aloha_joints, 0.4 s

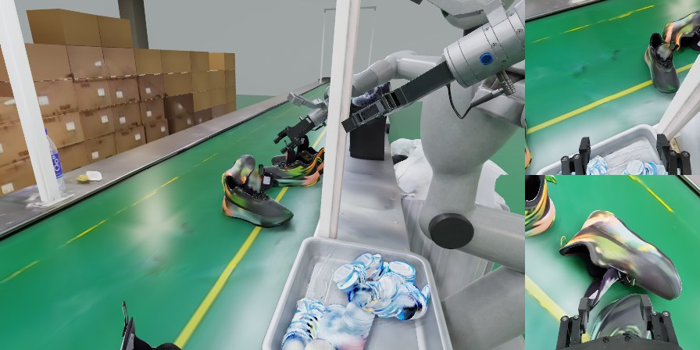R joints 98 58 -116 -112 80 25 -20, 533 -133 176, 71 32 -62, 63 -69 36, 55. L joints 70 47 -106 -122 -57 58 -64, 255 425 377, 76 -31 -57, -37 -93 0, 70. Camera 249 939 463, 30 -89 -34, -95 -32 0
[1.217, 0.813, -1.856, -2.125, -0.997, 1.004, -1.115, 1.00, 1.715, 1.006, -2.021, -1.951, 1.401, 0.438, -0.343, 0.78]

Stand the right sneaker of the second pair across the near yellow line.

[1.217, 0.813, -1.856, -2.125, -0.997, 1.004, -1.115, 1.00, 1.444, 0.782, -1.972, -1.982, 1.570, 0.200, -0.986, 0.77]
